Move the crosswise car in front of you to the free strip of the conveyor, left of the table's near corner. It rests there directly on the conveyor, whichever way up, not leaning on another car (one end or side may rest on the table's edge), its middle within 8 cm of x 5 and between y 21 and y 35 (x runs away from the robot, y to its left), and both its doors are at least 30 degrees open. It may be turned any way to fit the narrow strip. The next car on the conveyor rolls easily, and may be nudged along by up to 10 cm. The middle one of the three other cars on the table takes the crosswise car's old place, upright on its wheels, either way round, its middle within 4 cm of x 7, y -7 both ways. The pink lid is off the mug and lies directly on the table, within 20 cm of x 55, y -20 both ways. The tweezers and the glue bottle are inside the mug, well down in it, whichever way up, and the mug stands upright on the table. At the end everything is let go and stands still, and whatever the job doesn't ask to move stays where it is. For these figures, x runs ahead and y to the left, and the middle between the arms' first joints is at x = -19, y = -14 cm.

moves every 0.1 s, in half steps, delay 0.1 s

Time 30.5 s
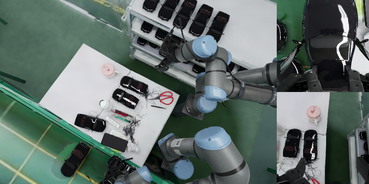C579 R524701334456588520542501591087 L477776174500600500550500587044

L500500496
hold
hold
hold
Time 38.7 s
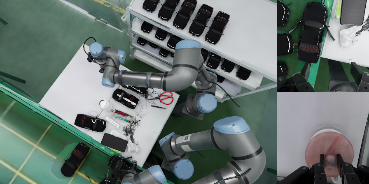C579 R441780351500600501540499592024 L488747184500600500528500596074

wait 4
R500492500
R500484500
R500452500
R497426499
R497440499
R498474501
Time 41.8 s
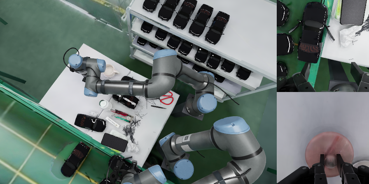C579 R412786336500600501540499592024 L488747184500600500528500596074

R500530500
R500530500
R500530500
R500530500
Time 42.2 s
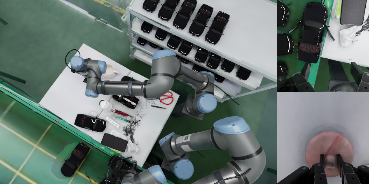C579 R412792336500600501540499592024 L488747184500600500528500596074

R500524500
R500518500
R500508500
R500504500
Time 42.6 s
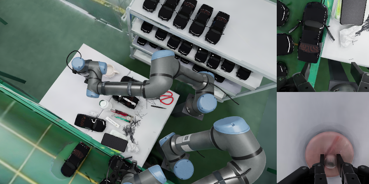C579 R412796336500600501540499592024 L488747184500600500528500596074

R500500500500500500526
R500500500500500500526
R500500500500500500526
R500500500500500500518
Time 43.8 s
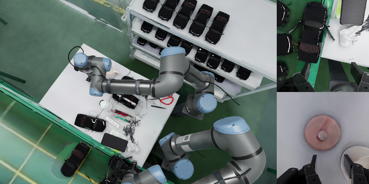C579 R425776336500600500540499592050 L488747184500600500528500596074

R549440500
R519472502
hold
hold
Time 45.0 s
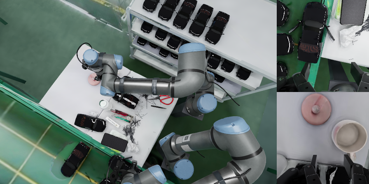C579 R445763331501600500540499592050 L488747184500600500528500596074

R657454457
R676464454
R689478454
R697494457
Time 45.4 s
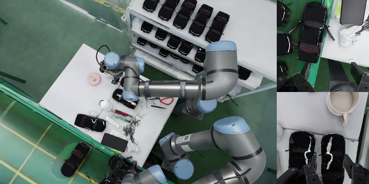C579 R472757324501600500540499592050 L488747184500600500528500596074

R698512463
R694530468
R681544474
R663552478
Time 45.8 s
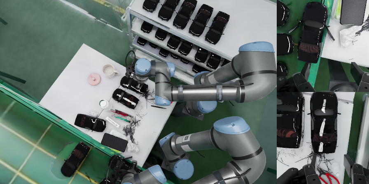C579 R508760318500600500540499592050 L488747184500600500528500596074

R641554483
R614552487
R585542492
R551528495
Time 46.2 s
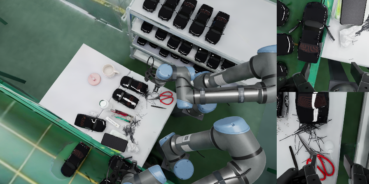C579 R535770315500600500540499592050 L488747184500600500528500596074

R521512498
R504504498
hold
hold
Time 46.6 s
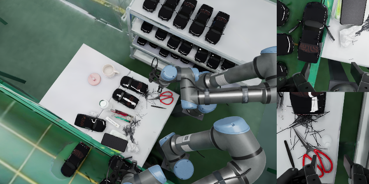C579 R538772314500600501540499592050 L488747184500600500528500596074

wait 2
R496510502500500500487
R490518503500500500487
R488526503500500500487
R490526503
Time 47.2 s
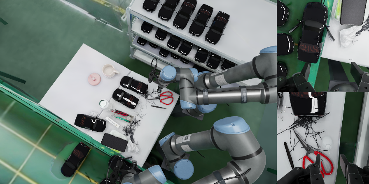C579 R536774315500600500540500592036 L488747184500600500528500596074

R493528504
R495528503
R499530503
R501530502
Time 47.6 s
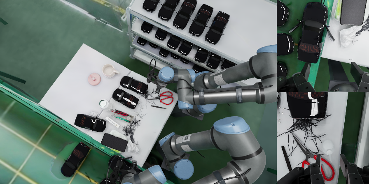C579 R535780315500600500540500592036 L488747184500600500528500596074

R501530502
R500528500
R500528500
R500528500
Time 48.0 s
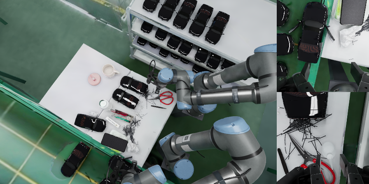C579 R535784315500600500540500592036 L488747184500600500528500596074

R500522500
R500516500
R500508500
R501506502
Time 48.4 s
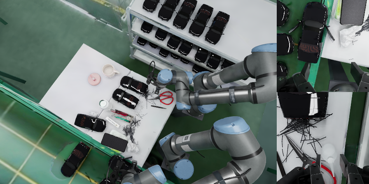C579 R535788315500600500540500592036 L488747184500600500528500596074

R501502502500500500464
R500502500500500500464
R502500499500500500466
R502500499500500500481
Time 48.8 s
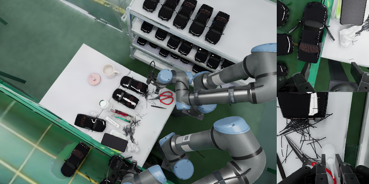C579 R535788315500600500540500592016 L488747184500600500528500596074

R502500499500500500487
R500500500500500500487
R500500500500500500487
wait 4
R500494500
R500486500
R498458501
R496436502
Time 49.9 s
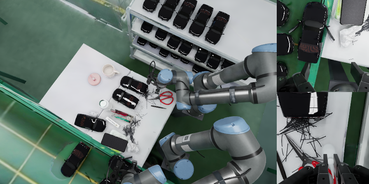C579 R535787315500600500540500592013 L488747184500600500528500596074

R482416504
R470412508
R454410511
R451414513
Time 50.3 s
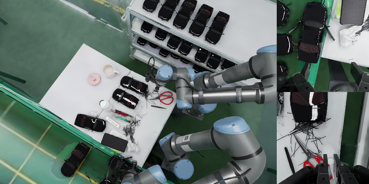C579 R532772316500600501540500592013 L488747184500600500528500596074

R467446510
R487478504
hold
hold
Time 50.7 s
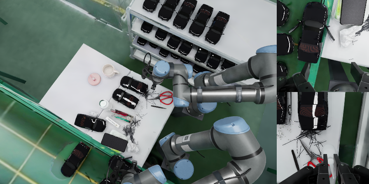C579 R527763318500600501540500592013 L488747184500600500528500596074

hold
R492496502
R470486506
R436472516
R400464524
R373460535
R350464544
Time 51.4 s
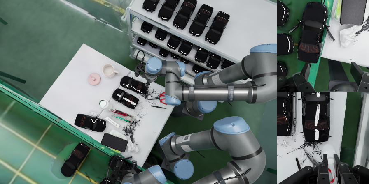C579 R514759321500600501540500592013 L488747184500600500528500596074

R336472556
R324488564
R322502573
R327520578
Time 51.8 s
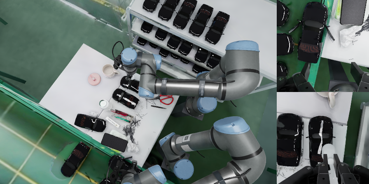C579 R483754331500600501540500592013 L488747184500600500528500596074

R337532582
R354544580
R377550576
R403550565
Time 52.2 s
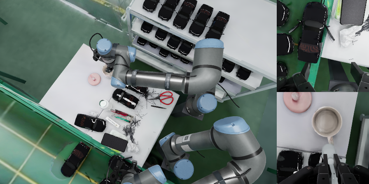C579 R454760346500600501540500592013 L488747184500600500528500596074

R429542550
R458526532
R480512514
R495502503
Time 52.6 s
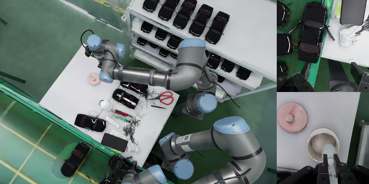C579 R441767354500600500540500592013 L488747184500600500528500596074

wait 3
R500510500
R498522501
R498532501
R500534500
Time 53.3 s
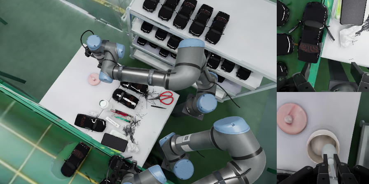C579 R441769355500600500540500592013 L488747184500600500528500596074

R500532500
R500532500
R500532500
R502532499
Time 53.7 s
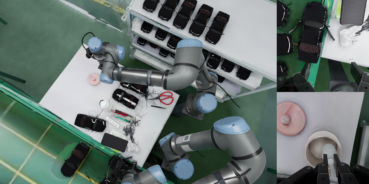C579 R441775355500600500540500592013 L488747184500600500528500596074

R502532499
R500532500
R500534500
R500534500
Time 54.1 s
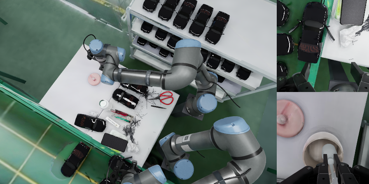C579 R441780355500600500540500592013 L488747184500600500528500596074

R502526499
R502518499
R502510499
R500508500
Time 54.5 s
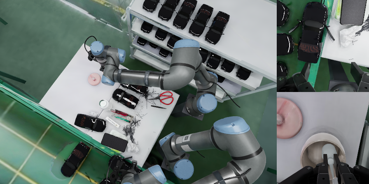C579 R441785354500600500540500592013 L488747184500600500528500596074

R500504500500500500517
R500502500500500500518
R500500500500500500517
R500500500500500500509
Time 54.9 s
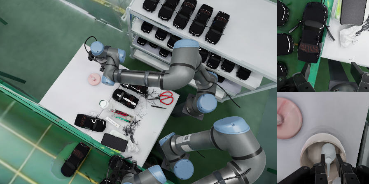C579 R441785355500600500540500592026 L488747184500600500528500596074

R500488500
R500476500
R500434500
R500400500
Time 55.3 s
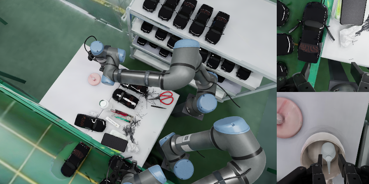C579 R441781354500600500540500592030 L488747184500600500528500596074

R520380504500500500540
R537384507500500500540
R559390511500500500540
R566394512501500502540
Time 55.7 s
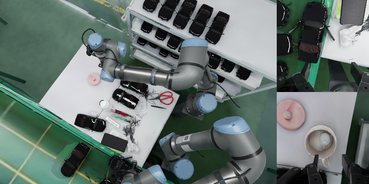C579 R446763355501600500540500592049 L488747184500600500528500596074

R573400513500500500532
R575402512500500500520
R575400512500500500508
R573398513
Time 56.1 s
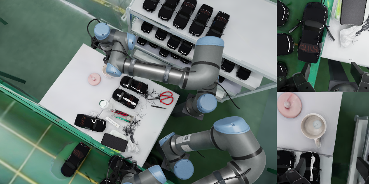C579 R460742358500600500540500592087 L488747184500600500528500596074

R573400513
R573400513
R575400512
R573400513
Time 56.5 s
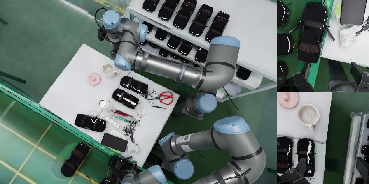C579 R474724360501600500540500592087 L488747184500600500528500596074

R546436508
R520470504
hold
hold
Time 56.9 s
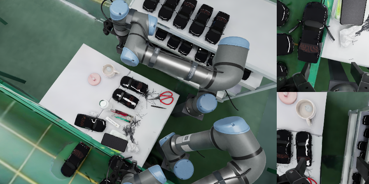C579 R480716361500600500540500592087 L488747184500600500528500596074

L500500504
L494504516
L490512534
L485520552
L485526570500498500500
L485532588
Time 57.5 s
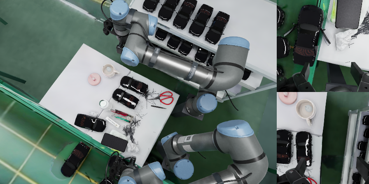C579 R480716361500600500540500592087 L486749191500600500528500596074

L491538605500496500500
L499542621
L510546631500496500500
L522550641
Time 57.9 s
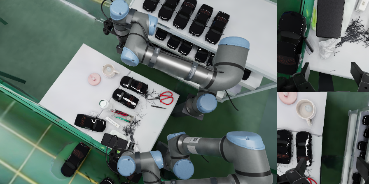C579 R480716361500600500540500592087 L485757214500600500526500597074

L538554646500496500500
L556554651
L573556649499496498500
L587556642
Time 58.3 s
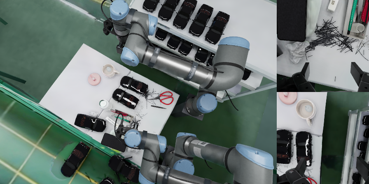C579 R480716361500600500540500592087 L493766238500600500524500597074

L601556633499496498500
L611554622
L620552608500496500500
L621550592
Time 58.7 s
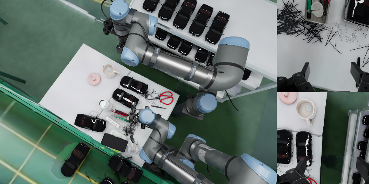C579 R480716361500600500540500592087 L511775262500600500522500598074

L619546575
L611540559500498500500
L600534545
L583528533
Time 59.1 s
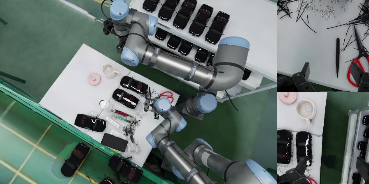C579 R480716361500600500540500592087 L534784277500600500520500598074

L562522523
L539514512
L518506505
L504502500
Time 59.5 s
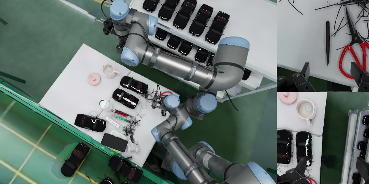C579 R480716361500600500540500592087 L543787279500600500520500598074

hold
hold
hold
L500512500500498500460
L500522500500498500460
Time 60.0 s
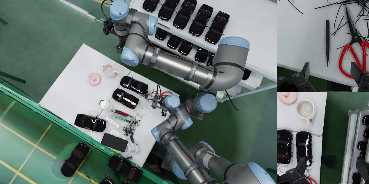C579 R480716361500600500540500592087 L543787280500600500520500598073

L499530498500500500460
L499530498500500500466
L497530499500500500482
L497530499500500500488
